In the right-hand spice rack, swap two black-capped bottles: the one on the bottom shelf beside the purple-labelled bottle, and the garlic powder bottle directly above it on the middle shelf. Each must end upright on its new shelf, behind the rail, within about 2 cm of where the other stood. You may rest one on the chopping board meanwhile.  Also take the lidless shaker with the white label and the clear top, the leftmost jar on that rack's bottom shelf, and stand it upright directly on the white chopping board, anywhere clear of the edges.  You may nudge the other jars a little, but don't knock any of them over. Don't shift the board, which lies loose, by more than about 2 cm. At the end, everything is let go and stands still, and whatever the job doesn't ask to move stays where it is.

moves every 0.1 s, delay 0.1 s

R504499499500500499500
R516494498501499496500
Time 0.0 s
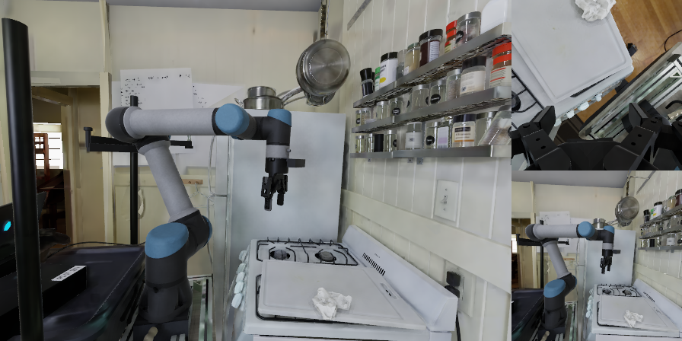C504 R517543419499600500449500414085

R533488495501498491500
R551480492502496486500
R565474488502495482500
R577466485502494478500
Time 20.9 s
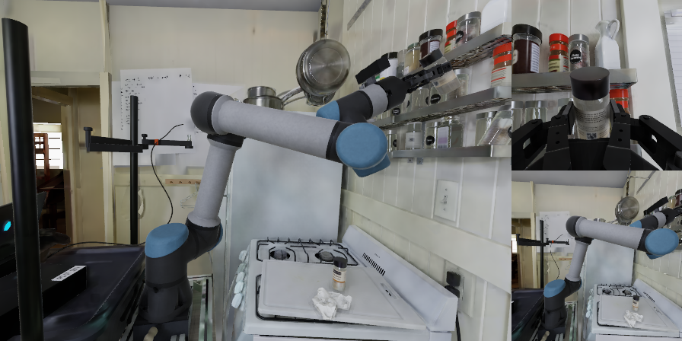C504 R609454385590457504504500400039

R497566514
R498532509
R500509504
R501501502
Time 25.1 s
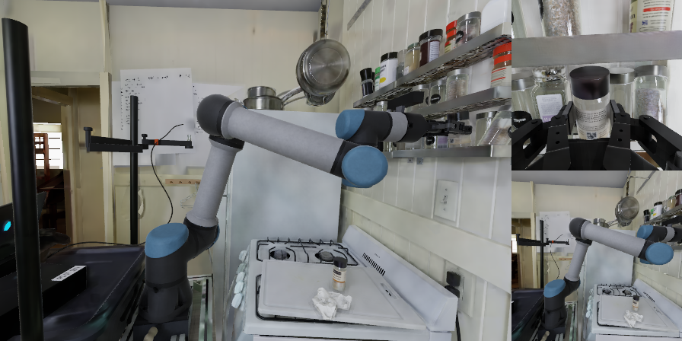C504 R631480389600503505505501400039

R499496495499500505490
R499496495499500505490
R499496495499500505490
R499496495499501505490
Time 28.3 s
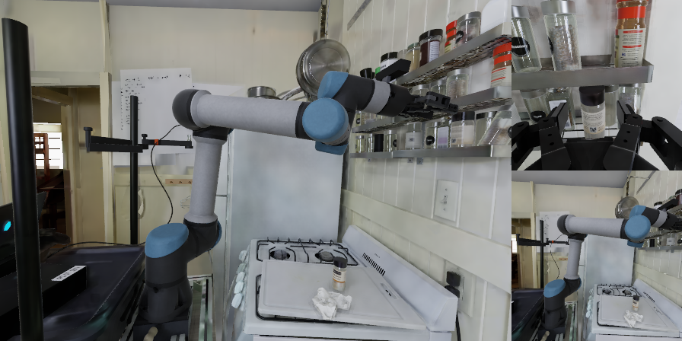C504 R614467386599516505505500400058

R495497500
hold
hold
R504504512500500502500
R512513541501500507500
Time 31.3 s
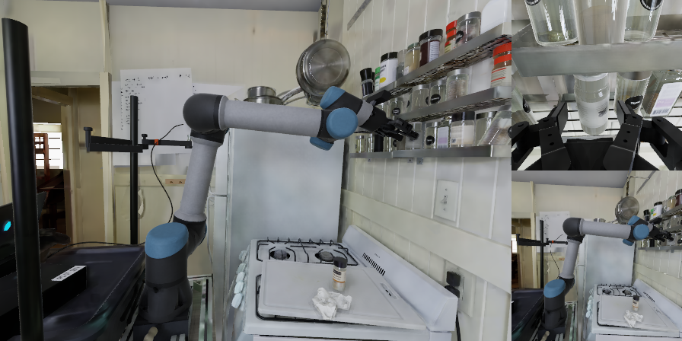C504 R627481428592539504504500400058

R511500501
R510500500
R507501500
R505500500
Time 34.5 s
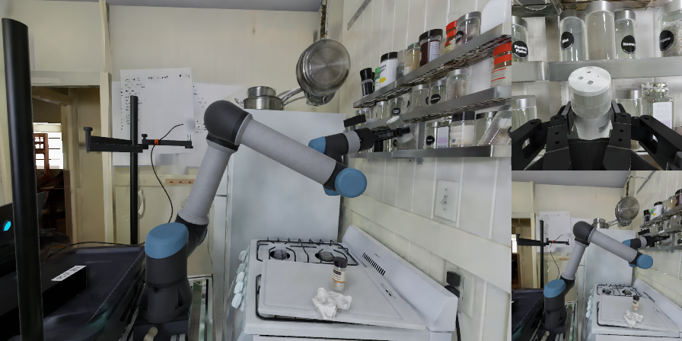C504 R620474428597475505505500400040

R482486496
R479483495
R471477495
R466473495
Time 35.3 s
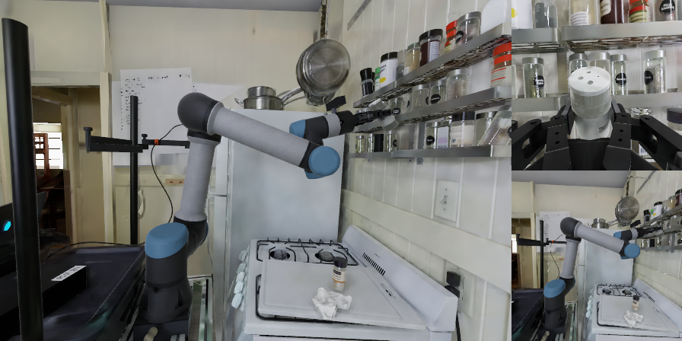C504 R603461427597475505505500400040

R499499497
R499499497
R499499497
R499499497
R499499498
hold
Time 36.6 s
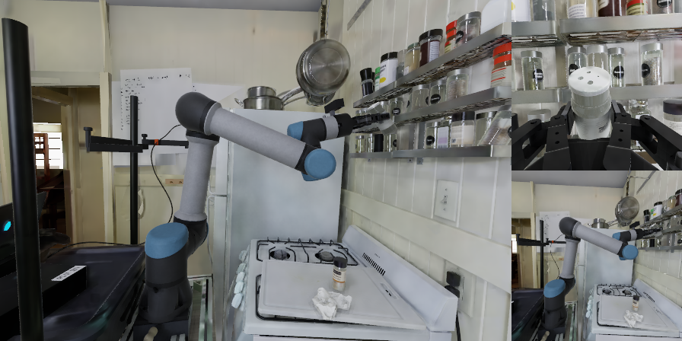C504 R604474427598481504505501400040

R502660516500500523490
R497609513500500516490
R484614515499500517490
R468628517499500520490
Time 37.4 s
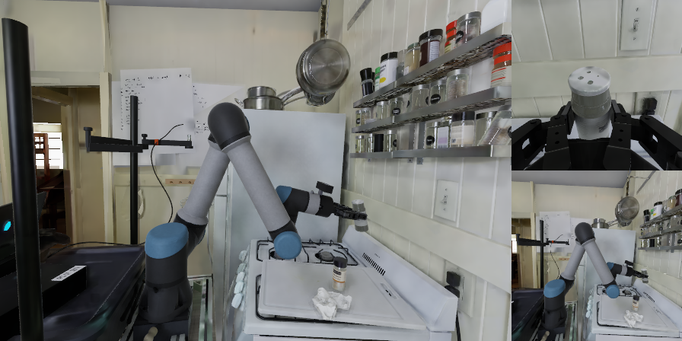C504 R588562436596528504504502400040

R442583512498499517490
R461550508498499511490
R483522505499499505490
R496507503
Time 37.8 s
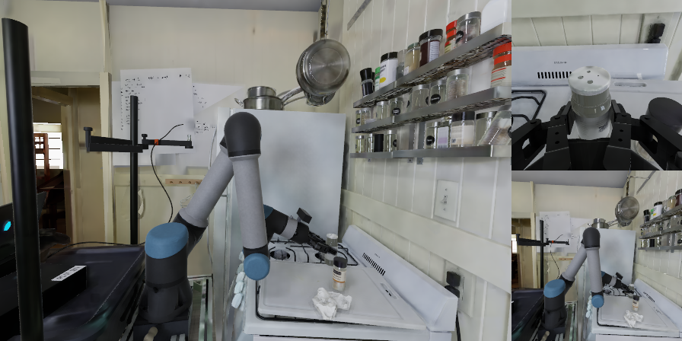C504 R572584439590543504504501400040

R500502503
R500501502
R500501501
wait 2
R500505501
R500510501
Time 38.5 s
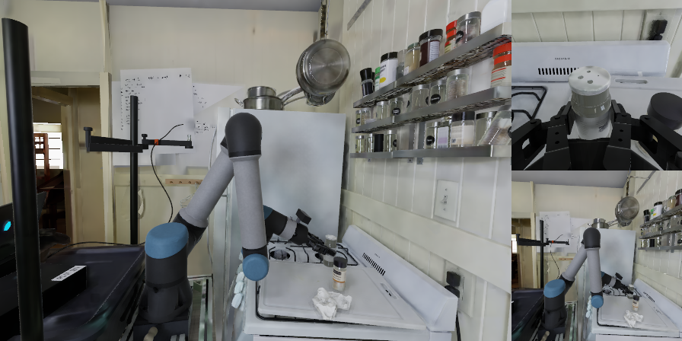C504 R572585439590543504505501400040

R500514501
R500513500
R500512500
R500511500
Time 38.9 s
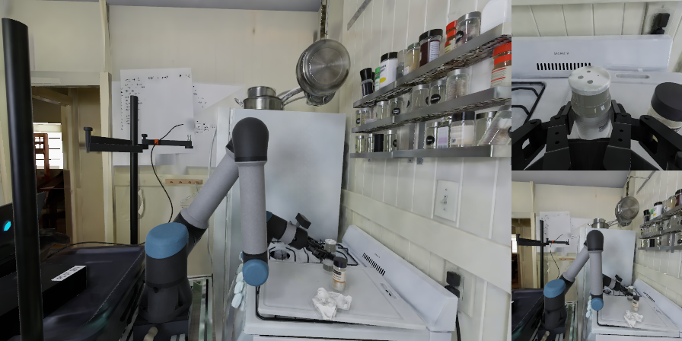C504 R572590439590543505505501400040

R500509500
R500506500
R500503500
hold
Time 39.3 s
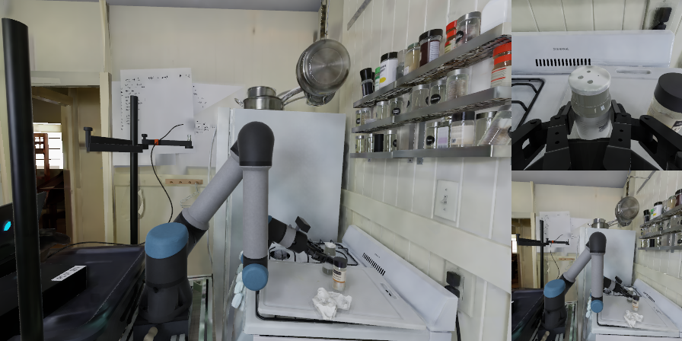C504 R572592439590543505505501400040

R500500500500500500518
R500500500500500500518
R500500500500500500518
R500500500500500500508
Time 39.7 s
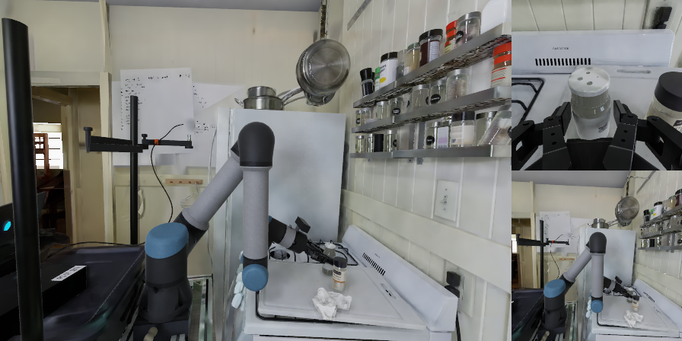C504 R572592439590543505505501400054

R493494500
R486489499
R477482498
R474480498
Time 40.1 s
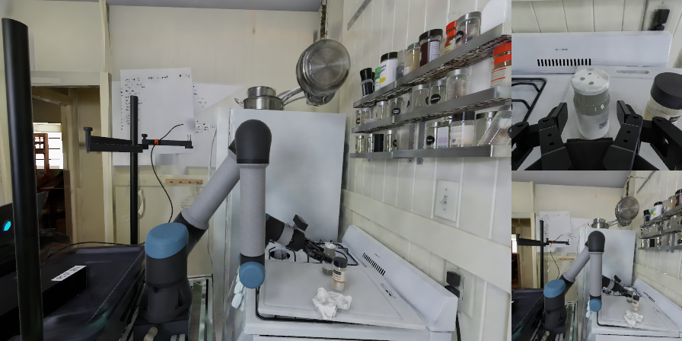C504 R568589439590543505505501400058

R475480498
R478483498
R487490498
R494495498
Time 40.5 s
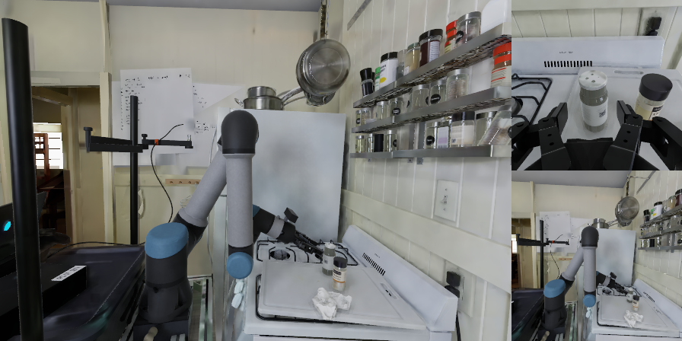C504 R560583439590543505505501400058

R500499498
R500500498
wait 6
R501503493
R504511476
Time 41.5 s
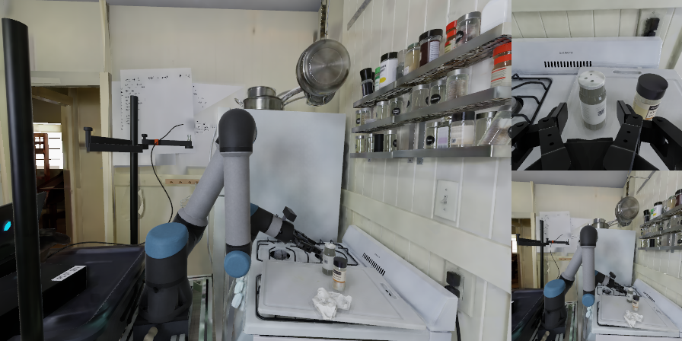C504 R560583439590543505505501400058

R505520456
R503524444
R499520447
R497513463
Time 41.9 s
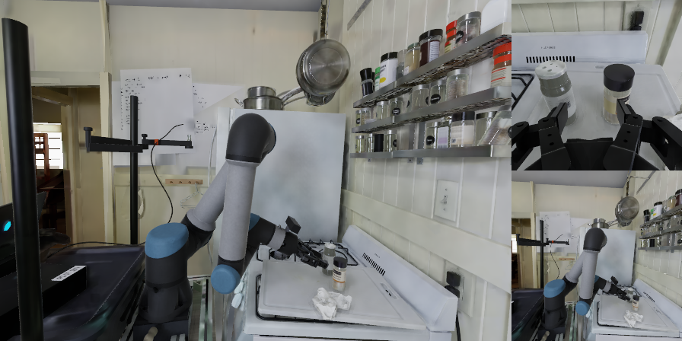C504 R561590421590543505505501400058

R498506483
R500502496
hold
hold
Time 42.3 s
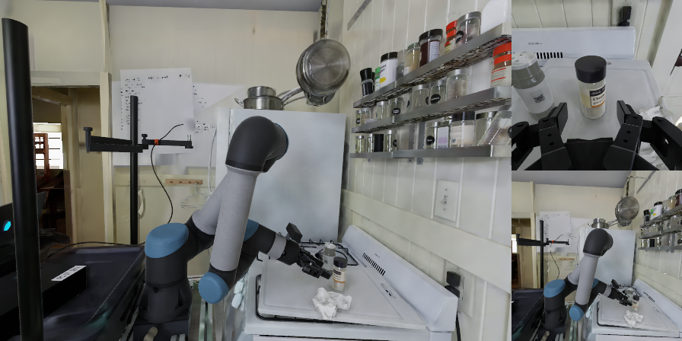C504 R560591416590543505505501400058

hold
R505502500
R509503500
R513503501
R513501502
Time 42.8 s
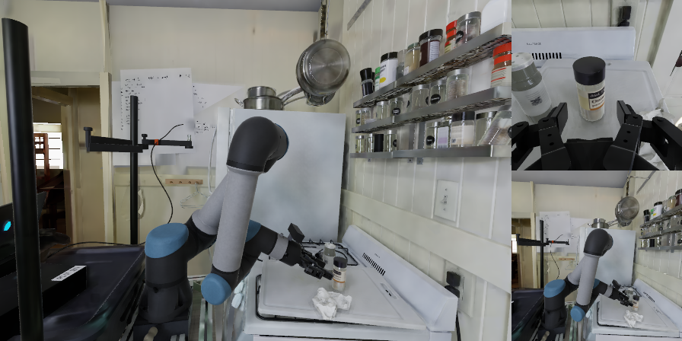C504 R563592416590543504505500400058

R514501503
R513500502
R513500502
R513499502
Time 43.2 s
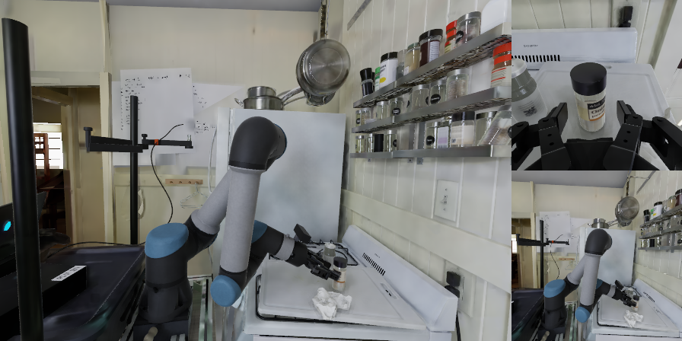C504 R567592416590543504505501400058

R512499503
R511499503
R508500503
R506500503
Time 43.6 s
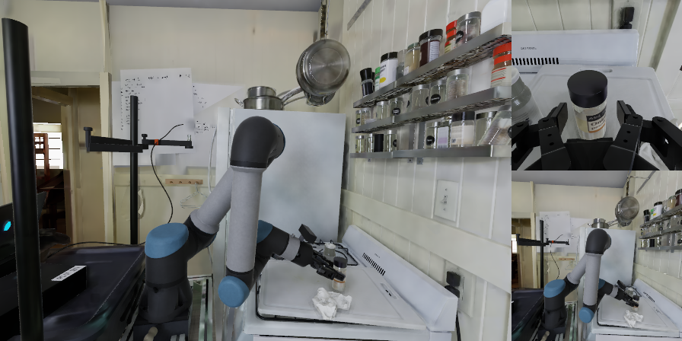C504 R571592416590543504505501400058

R503500502500500500467
R502500502500500500467
R501500502500500500471
R501499502500500500487
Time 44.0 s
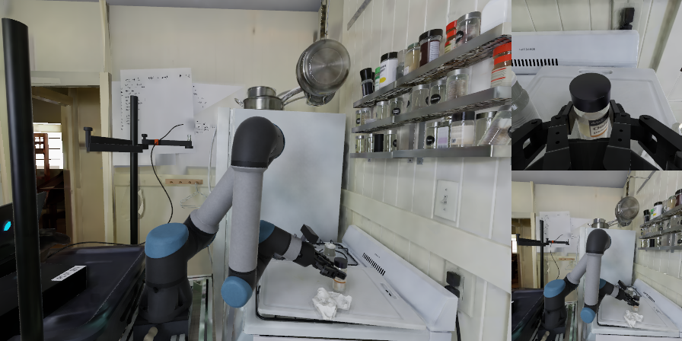C504 R572592416590543504504500400038

R500487502500500500487
R500475502500500500487
R502455500500499498490
R503446499
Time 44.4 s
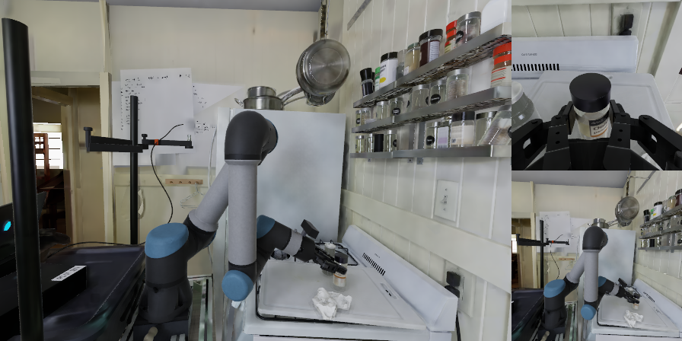C504 R573585417590543504504500400038

R507437495500499496490
R510436491500499495490
R515435486500498492490
R516436485500498492490
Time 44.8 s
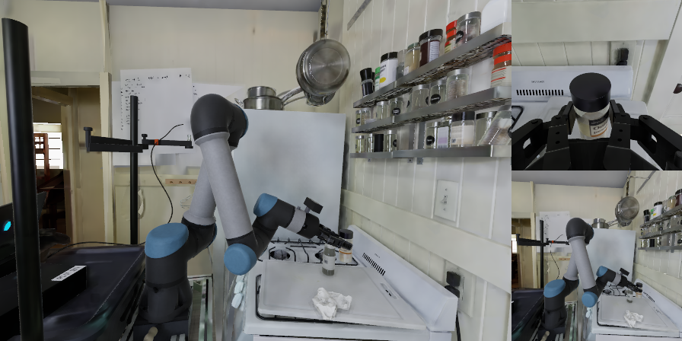C504 R576562414592538506506500400038

R518437484499498491490
R517437484499498492490
R517436483499498491490
R517436483500498492490
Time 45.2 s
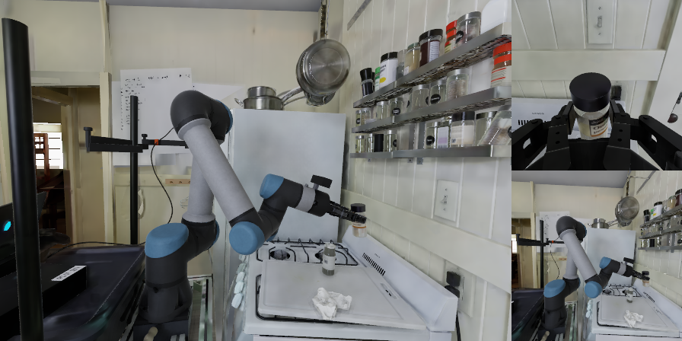C504 R582539408596528508509499400038

R517436483500498491490
R517437484500498492490
R517436484499498491490
R517436484499498492490
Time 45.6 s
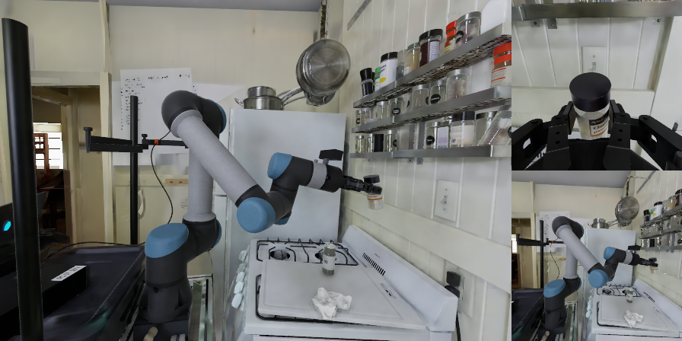C504 R588516403598518511512497401038

R517436483499498491490
R516436483500498492490
R516437483500498491490
R517437483500498492490
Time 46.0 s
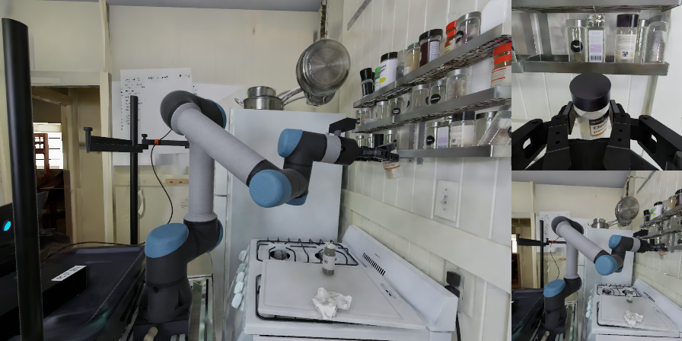C504 R594493397599507514514495401038

R517438483500498492490
R517438483500498492490
R517438483500498492490
R518438483499498492490
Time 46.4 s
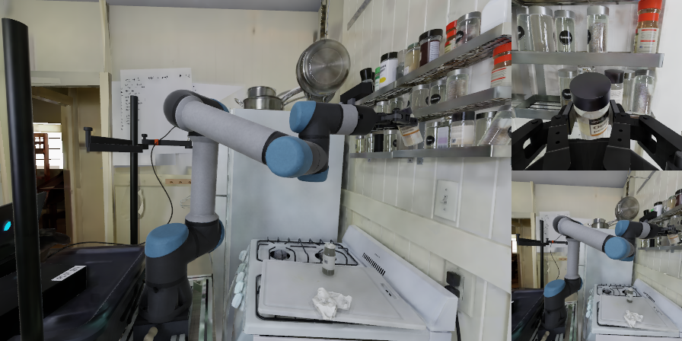C504 R600470391599497516516493402038

R517439483499498492490
R517440483500498492490
R515448485500498493490
R513455487500499494490
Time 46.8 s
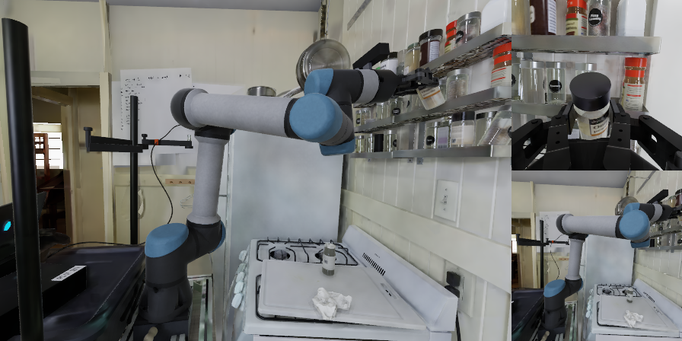C504 R606447386597487519518491402038

R510468490500499496490
R508475491500499497490
R505489494
R502496496
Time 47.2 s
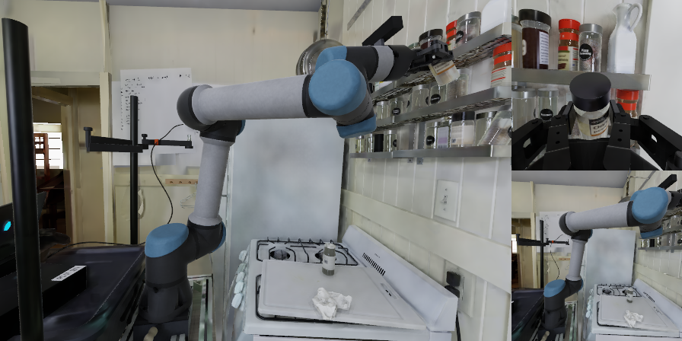C504 R609437383596483521519489402038

R501501498
R501501498
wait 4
R505502500
R510503500
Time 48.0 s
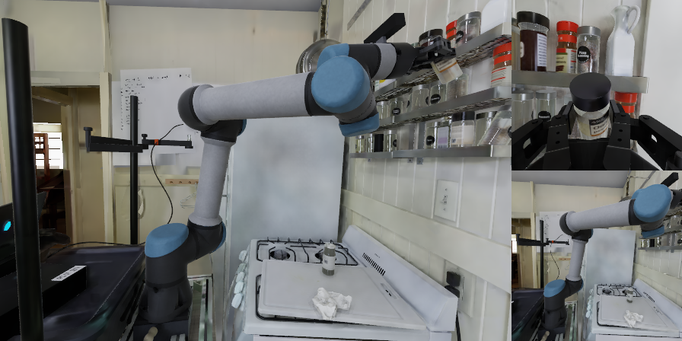C504 R610438383596483521519489402038

R513504501
R514504502500500501490
R514504504
R514504504
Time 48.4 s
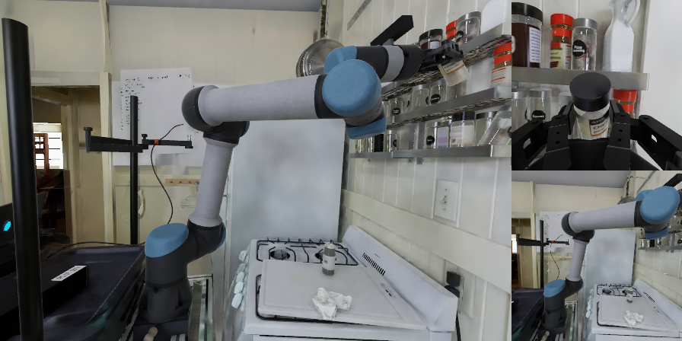C504 R615440382597484520519490402038

R514504504
R514505504
R513506504
R512507505
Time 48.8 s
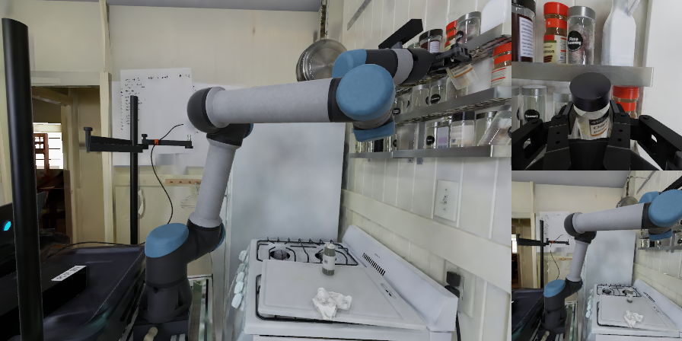C504 R619442382597484520519490402038

R511507504
R511507505
R507504504
R506504505500500501490
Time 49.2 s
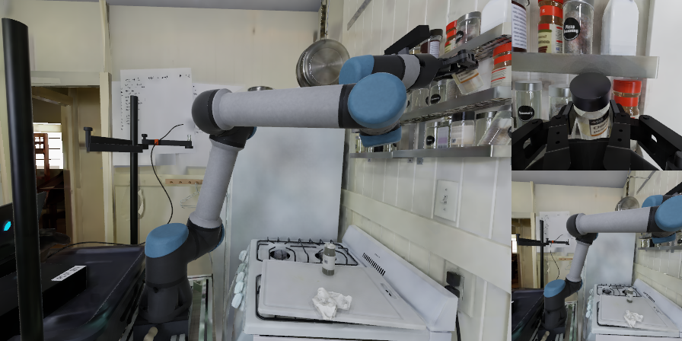C504 R623444383597484520519490402038

R506505504500500502490
R506504504
R505502504499499503490
R505501504499499506490
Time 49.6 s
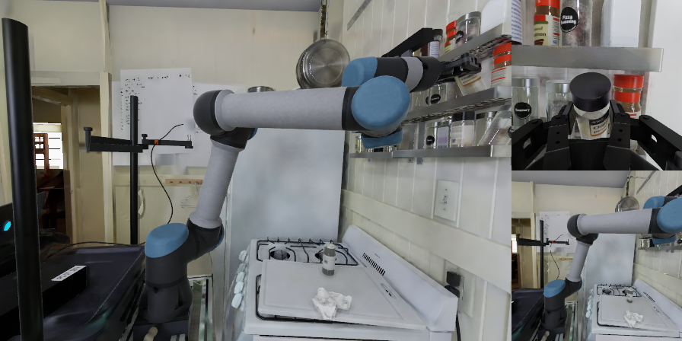C504 R625446383597486520518490402038

R507501504499500509490
R506499505499500511490
R504497506499500509490
R503496506499499509490
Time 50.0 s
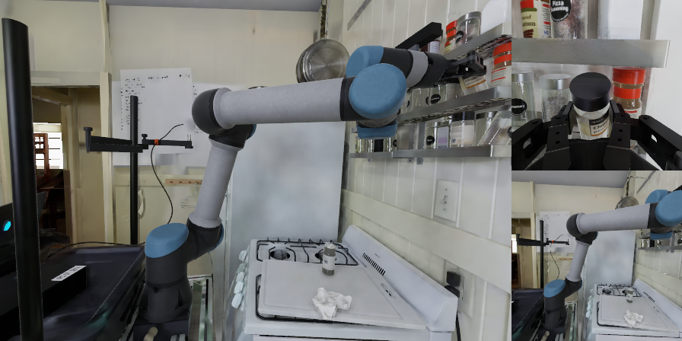C504 R627447382598498519519492402038

R503496506499499509490
R503495506499499510490
R502496506499499511490
R502496506499500511490
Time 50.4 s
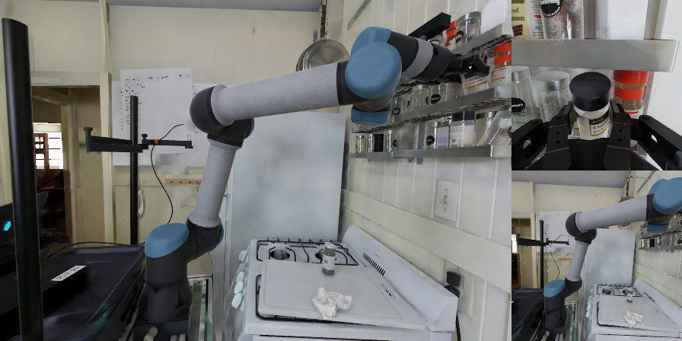C504 R629447382597512520521495402038

R502496506498500510490
R501496506498500510490
R501497505499499510490
R501498505499499510490
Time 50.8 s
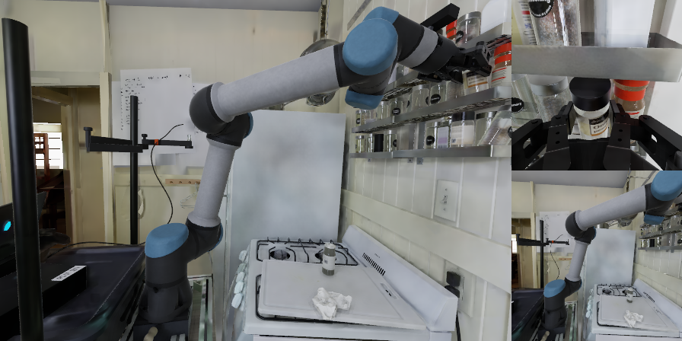C504 R630447383595526519521497402038

R501498505499499506490
R501500505499499505490
R501501504500499506490
R501502504499500507490
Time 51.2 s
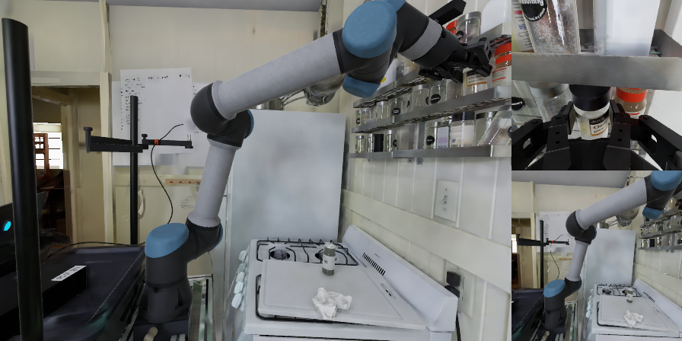C504 R631447383592534520522498402038

R501502504499500505490
R501503504
R500502504500499502490
R500503504
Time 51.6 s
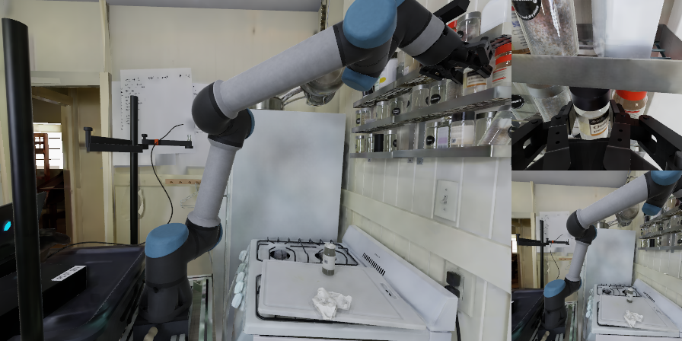C504 R631448383590539519521499402038

R500503504500499502490
R501503504
R501501504
R501500504
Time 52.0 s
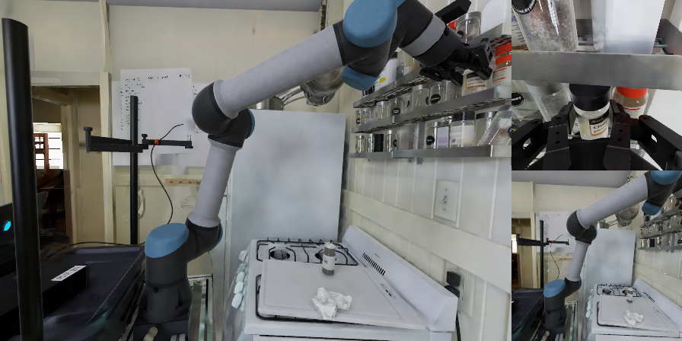C504 R631449383590540519521499402038

R500500504
R500501504
R500500503
R500499502
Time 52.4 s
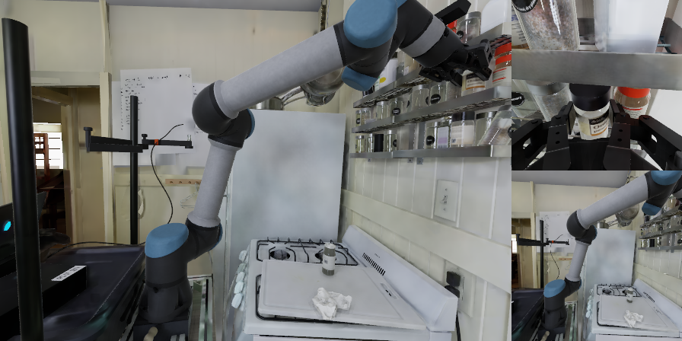C504 R631449384589540520522499402038

hold
hold
hold
R500500500500500501514
R500500500500500501509
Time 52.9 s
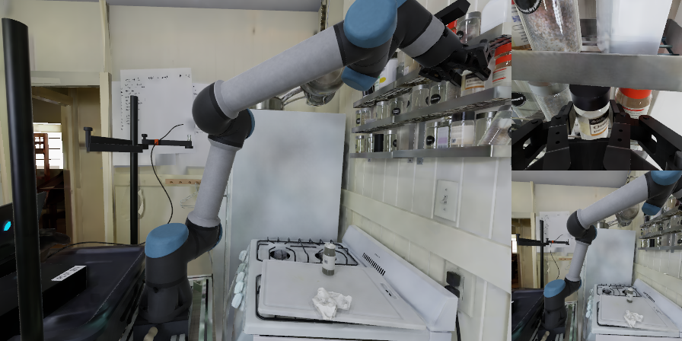C504 R631449384589540520522499402038

R500500500500500500509
hold
R491493498
R481486496
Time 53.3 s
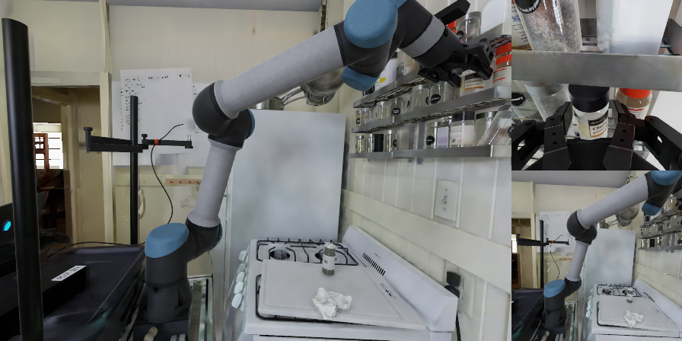C504 R631449384589541520522499402047

R472478493
R469476491
R464472490500501500524
R461470489500501500524
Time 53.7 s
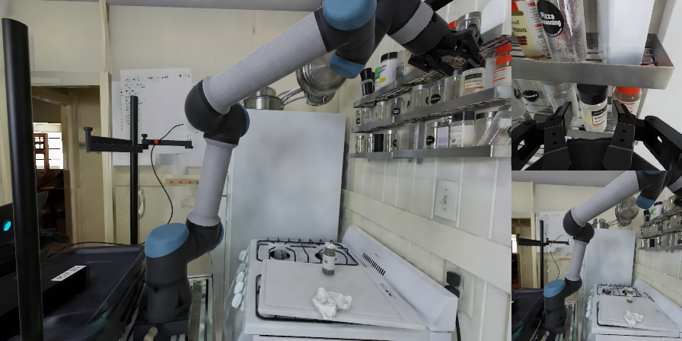C504 R620440382589541520522499403050

R465473490500500500535
R471477491500500500522
R483486494500500500512
R492493496
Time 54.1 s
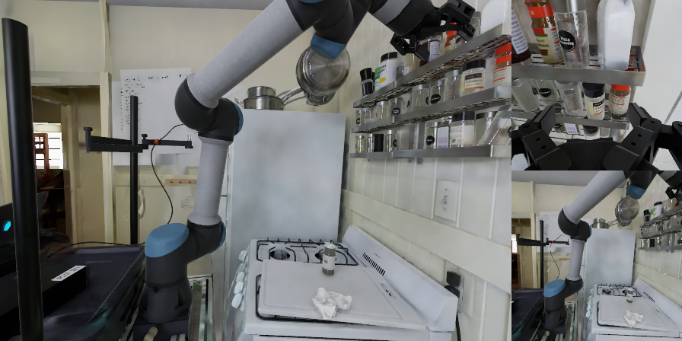C504 R609432380589541520522499403085

R498498497
R499498497
R499499497
R499499498
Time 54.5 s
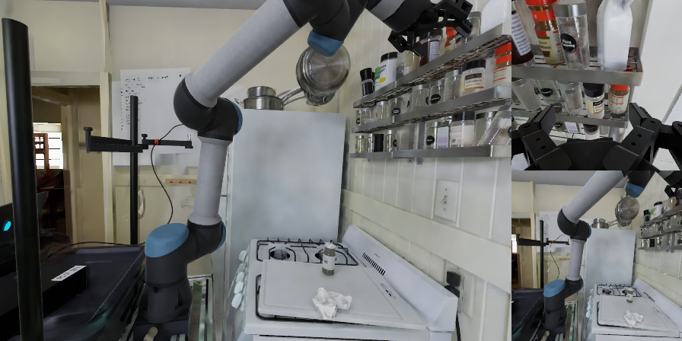C504 R609432379589541520522499403085

R499500498
hold
hold
hold
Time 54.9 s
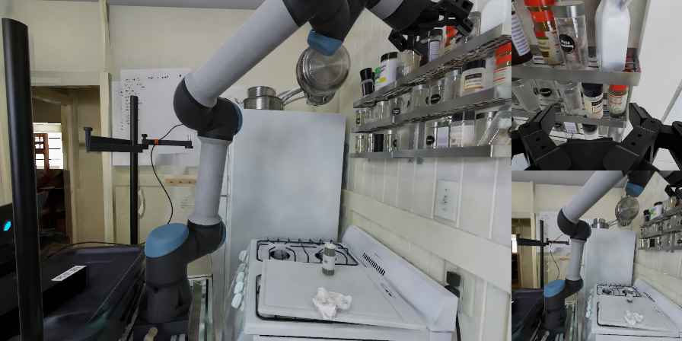C504 R609432379589541520522499402085

hold
hold
hold
hold
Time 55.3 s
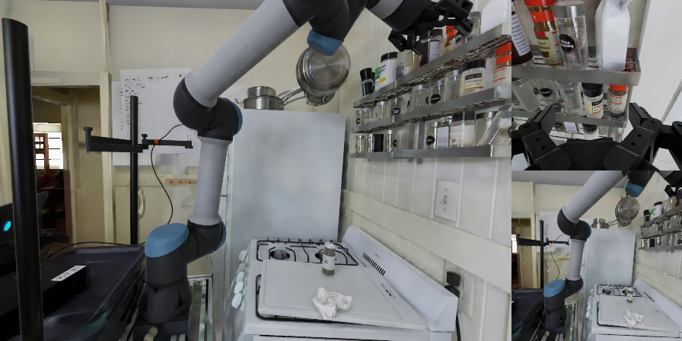C504 R609432379589541520522499402085

hold
hold
hold
hold
